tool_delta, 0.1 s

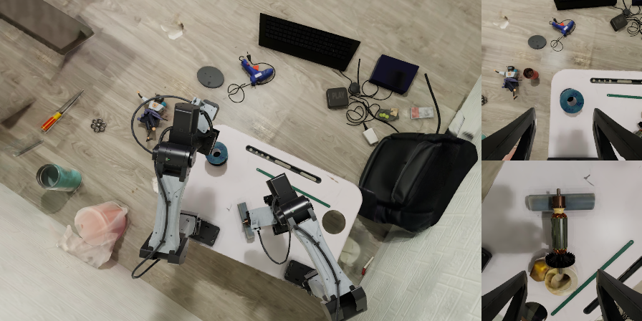R 103 1181 -8, -20 98 -7, -27 1 96, 69. L -100 1030 224, 20 88 44, 92 -2 -40, 59. Camera 1595, 0 99 13, 100 0 0

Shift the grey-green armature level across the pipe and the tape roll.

done
